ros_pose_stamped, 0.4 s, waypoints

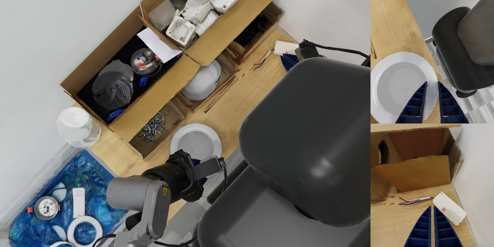R 178 -315 55, 76 -16 -64, -20 -98 0, 4. L 139 42 43, -22 -51 -83, -92 39 0, 18. Camera 131 118 1226, 10 -11 -99, -73 -68 0
right_pose: {position: {x: 0.1776, y: -0.3154, z: 0.0548}, orientation: {x: 0.900, y: -0.092, z: 0.424, w: 0.043}}
right_gripper: {position: 0.0041}
left_pose: {position: {x: 0.1393, y: 0.0415, z: 0.0430}, orientation: {x: 0.527, y: -0.799, z: 0.162, w: 0.242}}
left_gripper: {position: 0.0184}

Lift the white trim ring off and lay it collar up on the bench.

right_pose: {position: {x: 0.1936, y: -0.2593, z: 0.0948}, orientation: {x: 0.878, y: -0.011, z: 0.478, w: 0.003}}
right_gripper: {position: 0.0359}
left_pose: {position: {x: 0.1251, y: 0.0420, z: 0.0830}, orientation: {x: 0.558, y: -0.767, z: 0.180, w: 0.262}}
left_gripper: {position: 0.0000}
